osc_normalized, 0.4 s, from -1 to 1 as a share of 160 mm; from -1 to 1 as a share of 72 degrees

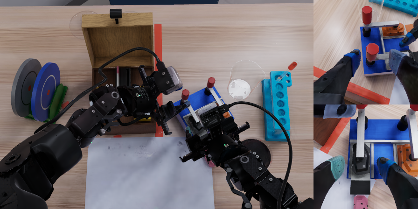R 306 -89 62, 68 35 -65, 46 -89 1, 45. L 359 -55 109, 30 -80 -52, -94 -35 0, 37. Camera 29 10 901, 36 0 -93, -1 -100 0

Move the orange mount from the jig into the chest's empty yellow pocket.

[-0.133, -0.089, 0.130, 0.001, -0.002, 0.000, 0.02, -0.025, 0.033, 0.163, -0.001, 0.003, 0.000, 0.20]
